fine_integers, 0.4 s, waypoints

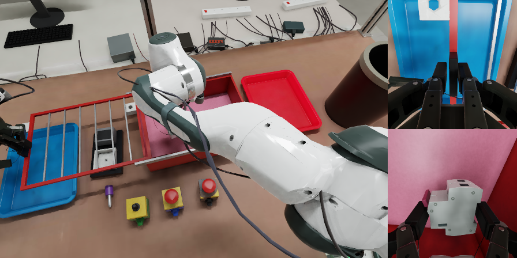R 543 -26 91, -12 -1 -99, -96 -27 12, 70. L 554 495 149, 0 0 -100, 3 -100 0, 17. Camera 143 -7 790, 47 -10 -88, -22 -98 -1
54301,-2565,9147,24401,-18498,-1411,7007,55424,49528,14919,31397,535,-6,1667

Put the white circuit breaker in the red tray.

54916,-9409,13174,24167,-18361,-1189,2987,55436,49518,14924,31398,533,10,1621
